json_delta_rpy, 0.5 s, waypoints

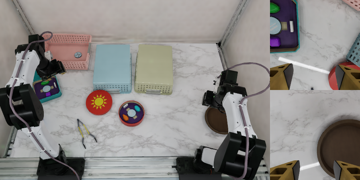R 256 -378 127, 32 -9 -94, -27 -96 0, 46. L 400 359 150, 24 -8 -97, 39 -91 17, 55. Camera -170 -2 969, 51 -2 -86, -1 -100 1

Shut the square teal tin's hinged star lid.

{"right": {"position": {"x": -0.2, "y": -0.3, "z": 0.0}, "rotation": {"roll": 0.0, "pitch": 0.1, "yaw": -0.1}}, "left": {"position": {"x": 85.3, "y": 132.1, "z": 67.2}, "rotation": {"roll": 18.3, "pitch": -16.7, "yaw": -1.5}, "grip": 0.61}}
